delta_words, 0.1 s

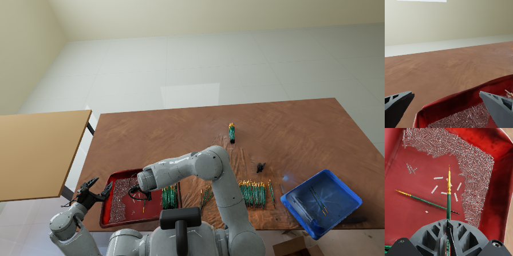R -293 1006 430, -38 91 19, -37 -34 86, 4. L -487 934 441, 28 28 92, 96 1 -30, 79. Camera 1152, -2 76 65, 100 3 0

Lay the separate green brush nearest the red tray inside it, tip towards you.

R left 2 down 3 near 11 ccw 3 tipright 1 close 4
